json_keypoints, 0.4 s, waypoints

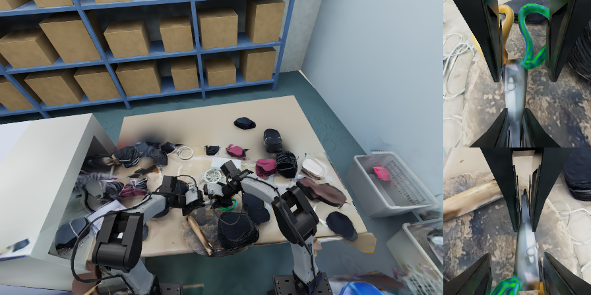R 326 48 80, -12 69 -71, 99 15 -3, 46. L 328 96 69, 12 -80 -58, -99 -15 0, 14. Camera -42 3 895, 65 -1 -76, -5 -100 -3
{"right": {"points": [340.5, -35.5, 165.7, 293.4, 42.8, 81.3, 358.7, 52.4, 79.5]}, "left": {"points": [313.5, 192.9, 139.2, 311.1, 93.9, 69.3, 344.7, 99.0, 69.3]}}

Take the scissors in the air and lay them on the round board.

{"right": {"points": [347.0, -82.0, 216.4, 301.4, -3.2, 131.5, 367.1, 6.9, 131.5]}, "left": {"points": [312.9, 192.7, 134.7, 316.8, 94.0, 66.0, 336.6, 96.8, 65.9]}}
